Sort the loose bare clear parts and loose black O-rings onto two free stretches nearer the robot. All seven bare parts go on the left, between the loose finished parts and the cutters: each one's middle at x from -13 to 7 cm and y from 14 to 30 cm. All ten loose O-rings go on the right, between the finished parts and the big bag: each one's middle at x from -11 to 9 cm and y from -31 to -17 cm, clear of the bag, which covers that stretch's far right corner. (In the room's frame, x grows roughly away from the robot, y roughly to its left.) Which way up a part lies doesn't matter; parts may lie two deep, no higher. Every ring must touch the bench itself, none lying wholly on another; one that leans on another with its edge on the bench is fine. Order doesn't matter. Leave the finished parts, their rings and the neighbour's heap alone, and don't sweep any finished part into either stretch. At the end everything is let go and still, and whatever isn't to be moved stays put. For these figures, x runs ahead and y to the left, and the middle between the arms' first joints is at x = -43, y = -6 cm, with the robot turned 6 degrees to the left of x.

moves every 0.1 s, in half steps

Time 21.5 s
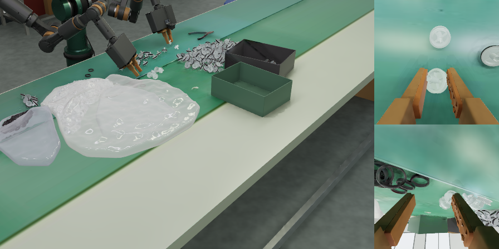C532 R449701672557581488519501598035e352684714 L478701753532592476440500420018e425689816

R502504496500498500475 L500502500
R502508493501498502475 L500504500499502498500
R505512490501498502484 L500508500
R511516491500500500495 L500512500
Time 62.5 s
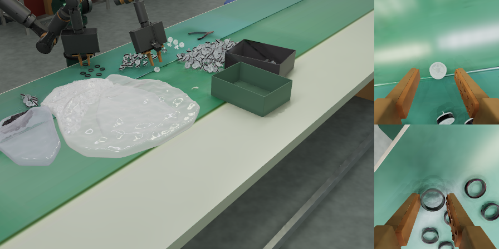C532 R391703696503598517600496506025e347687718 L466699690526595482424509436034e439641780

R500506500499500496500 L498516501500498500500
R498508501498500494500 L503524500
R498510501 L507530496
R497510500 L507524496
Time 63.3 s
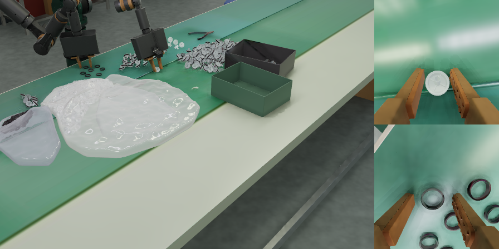C532 R391705695507599516600492506035e344689719 L467706689526595482424509436023e439639779

L500500500500500500487
L500500500500500500491
L500500500500500500491
L500500500500500500491
hold
R503490500 L500498500
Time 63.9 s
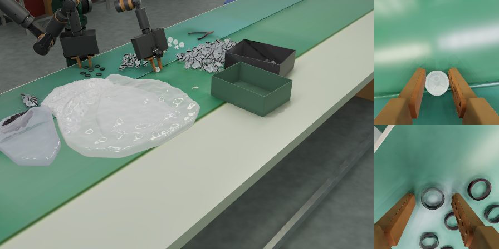C532 R391705695507599516600492506035e345688719 L467706689526595482424509436022e439639779

R506482498500502500500 L502494499
R525478487501510502506 L502490499
R543476477500518503506 L500486500
R571476466498528504500 L506480513
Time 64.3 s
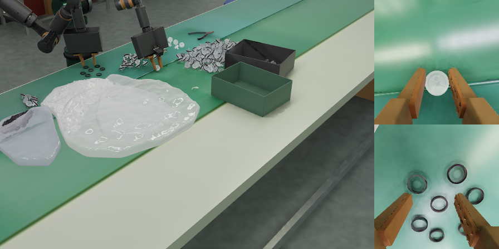C532 R398701692506599515600494496040e351684716 L467703689526595482424509435022e440640780

R593476455498538504500 L512478527500498500490
R607474447498542504500 L525486557500494500490
R614474443498544504500 L536486583500492500490
R616472442498546504500e574420467 L546496610500490503490
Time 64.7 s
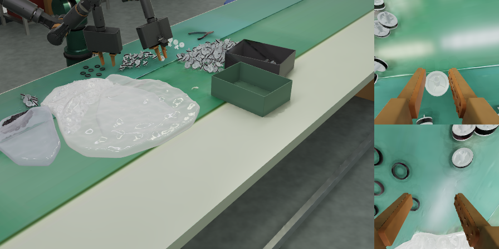C532 R421696680508599511593497463040e365671708 L473698703527595483427509432022e441656787

R613472442500546506500e570412462 L553496625498490501490e525600567
R614472446500546506500 L557500633500490500490e530588569
R611472446498544504500 L558498631500490500490
R592478454497536497500 L558496631500488500490
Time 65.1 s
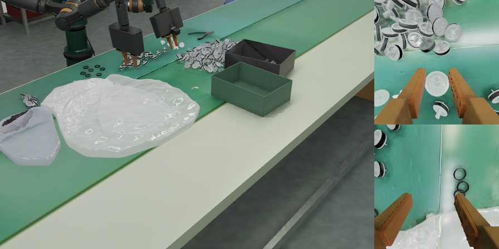C532 R444691669509599507576498434040e377653699 L485696730528595485432508427022e446673801

R573486462496528493500 L560494633500488500490
R546514477498518494500 L556496623500490500490
R519538476496512501500 L551498614500490500490
R512548498501504504500 L538512586500492500490
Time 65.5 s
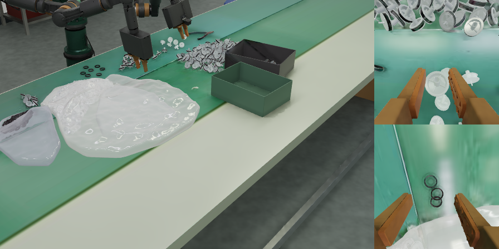C532 R454695665513599506567496426040e377648691 L496695755529595487438508422022e451682812

R504554502501500507500 L529528559
R500542500 L513532531
R500528503501500504500 L505530512
R501514502 L500518503
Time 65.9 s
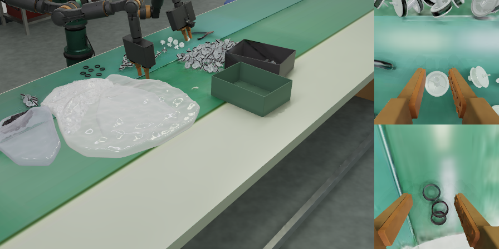C532 R454703666509599506567498426040e377647689 L499700761530595487439509421022e451686818

R499504498 L500506503
hold
hold
hold
R500506500 L500502500
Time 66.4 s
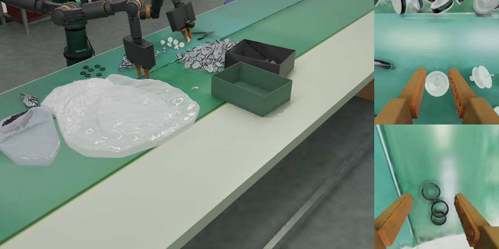C532 R454703665509599506567498426040e377647689 L499701761530595487439509421022e451686819

R500512497499502498500 L499504498501498502490
R500518500 L500508500
R501524502501502502500 L500510500
R503522503 L500510500
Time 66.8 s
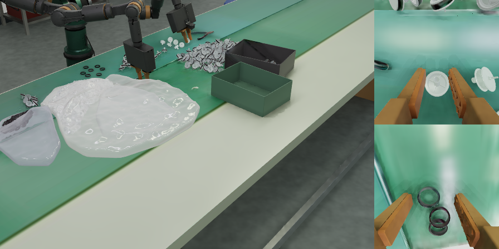C532 R454707665509599506566498425040e376648689 L499702761529595488439509421022e451687819

R501514502 L500508500
R497508503500500500479 L500504500500500500514
R492502506501500502479 L500500500500500500511
R497502505501500502487 L500500500500500500506
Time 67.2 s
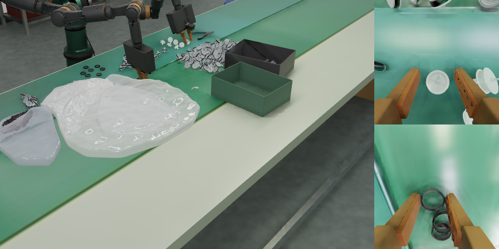C532 R454708666509599507566499425024e376649689 L499703761529595488439509421033e450687819

hold
hold
hold
R500500500500500500506
R499488498 L500496500
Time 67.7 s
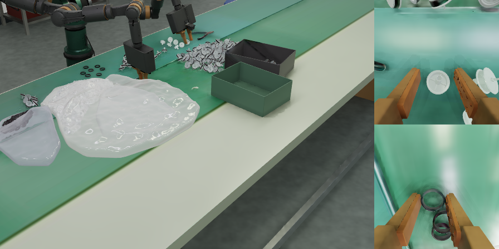C532 R454708666509599507566499425023e376648689 L499703761529595488439509421033e450687819

R499474498 L500494500
R500450500499498496500 L500486500
R500432500496500493500 L500480500
R496430501496498493500 L503474500
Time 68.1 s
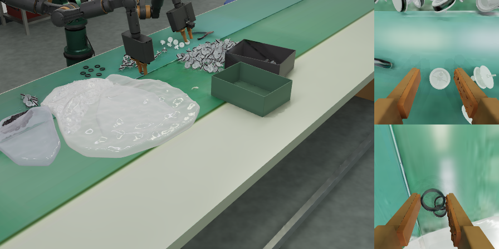C532 R454696666512599505567496426023e376649689 L499700761529595489440509421033e451686818

R488434505498494494500 L503470503
R462458517500478503500 L506468508
R436482530501464510500 L510468515
R407508545501450507500 L515470521
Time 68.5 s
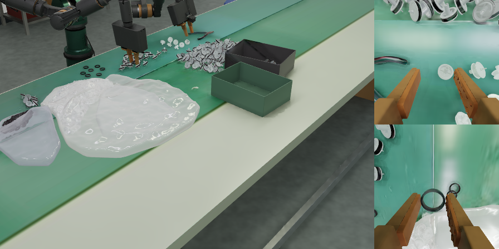C532 R443689671507600507581498441023e373654691 L500694763529595488440509421033e454684816

R386522554501438502500 L519472526
R385536555502440499500 L518480527
R395540552502444499500 L515486524
R423552539500458500500 L510492515
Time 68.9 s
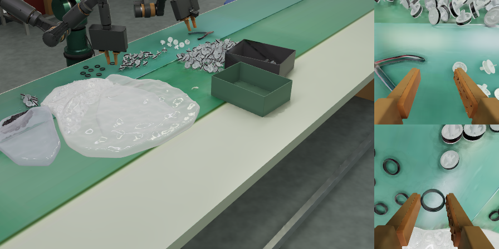C532 R420696681504599509598498480023e362672696 L504690768529595488440509421033e457683817

R450560524500474500500 L506496508
R473550512501488502500 L503500503
R491536502
R498518501
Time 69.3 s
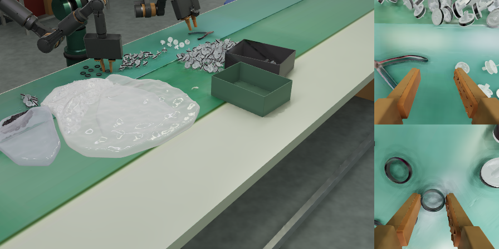C532 R416705684502599510599499488023e355679699 L504690769529595488440509421033e457683817

R498504501
hold
hold
R500500500500500500514
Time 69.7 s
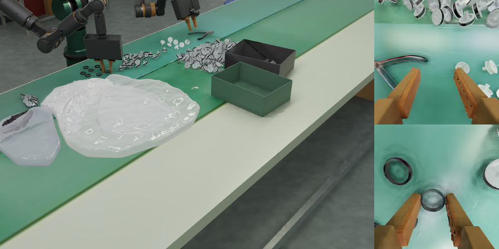C532 R416705684502599510599499488026e355679699 L504690769529595488440509421033e457683817

R501500502500500500508
R501488502
R500476500
R506468495502502499514
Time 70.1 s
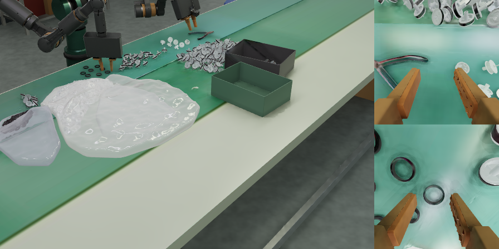C532 R416702683502599510599499488035e357677698 L504690769529595488440509421033e457683817

R514464491502506499514
R539468472502518499507
R561474454502526499500
R585470433503538497500
